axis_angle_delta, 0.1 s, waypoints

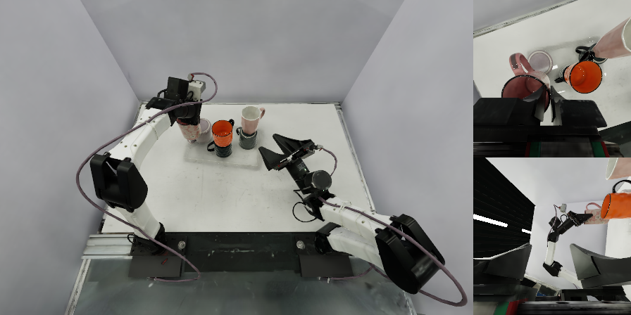R 265 -95 312, 79 52 32, 15 34 -93, 84. L 451 174 218, 65 -24 -72, -34 -94 1, 8. Camera -112 12 858, 51 0 -86, 0 -100 0

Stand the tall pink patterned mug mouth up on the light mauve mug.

right position: 0.0 0.0 0.1; rotation: 0.49 -0.25 -0.84 0.3
left position: 0.3 0.0 0.2; rotation: -0.69 -0.72 -0.07 0.2; gripper: 0.0
